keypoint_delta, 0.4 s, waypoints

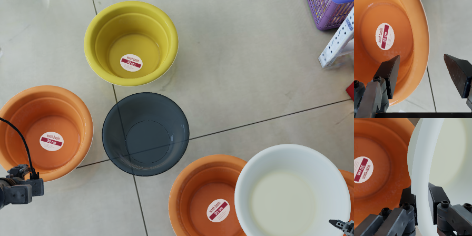R 401 1209 111, -44 81 39, -72 -57 39, 14. L -401 1282 236, 11 94 33, 4 33 -94, 55. Camera 1440, 0 95 31, 100 0 0

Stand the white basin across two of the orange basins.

R501500488488493502507509492 L500500500500500501499500501
